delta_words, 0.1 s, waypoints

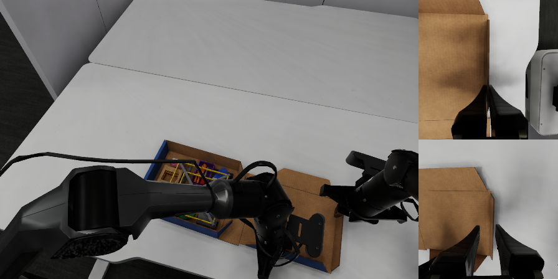R 298 618 251, -8 99 10, 94 11 -32, 27. L 139 651 185, 20 98 -7, -33 0 -94, 3. Camera 689, 0 81 59, 100 0 0

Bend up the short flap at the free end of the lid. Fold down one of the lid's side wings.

R left 9 up 14 near 6 ccw 5 tipleft 3 open 1 L left 12 down 1 near 7 tipaway 1 close 3
